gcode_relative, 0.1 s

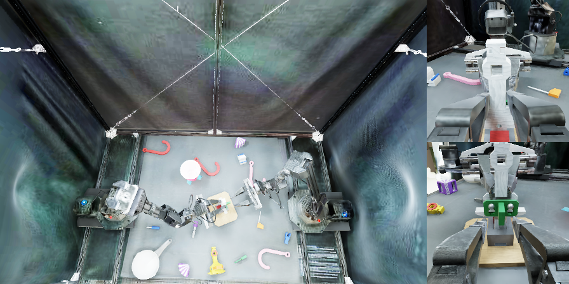R 29 -96 78, -39 92 0, 92 39 -2, 29. L 10 -41 107, 37 -92 -12, -93 -37 -1, 18. Camera -219 16 1240, 44 -1 -90, 1 -100 1

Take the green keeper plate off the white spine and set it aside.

T1 G91 G1 X-0.7 Y3.1 Z-0.2 A0.0 B0.0 C0.0 S28.2
T2 G91 G1 X0.0 Y0.0 Z0.0 A0.0 B0.0 C0.0 S6.8
